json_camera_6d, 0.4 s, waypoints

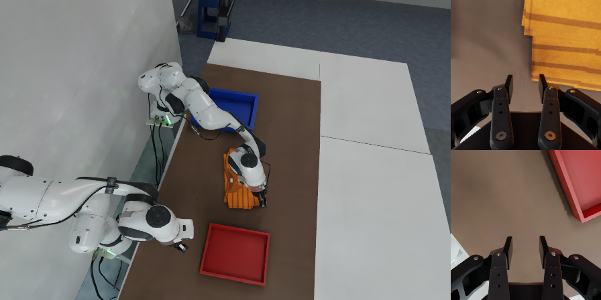R -199 380 1064, 0 54 84, 79 52 -33, 37. L 189 261 1292, 28 64 71, -10 -72 69, 38. Camera 1270, 1 -54 -84
{"right": {"position": [-0.199, 0.380, 1.064], "rotation": [0.615, -0.664, 0.425, 0.789, 0.520, -0.328], "gripper": 0.037}, "left": {"position": [0.189, 0.261, 1.292], "rotation": [-0.956, 0.259, 0.137, -0.096, -0.719, 0.688], "gripper": 0.038}}

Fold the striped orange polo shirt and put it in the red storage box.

{"right": {"position": [-0.199, 0.380, 1.064], "rotation": [0.615, -0.664, 0.426, 0.789, 0.520, -0.328], "gripper": 0.037}, "left": {"position": [0.172, 0.217, 1.262], "rotation": [-0.947, 0.315, 0.060, -0.191, -0.705, 0.683], "gripper": 0.037}}
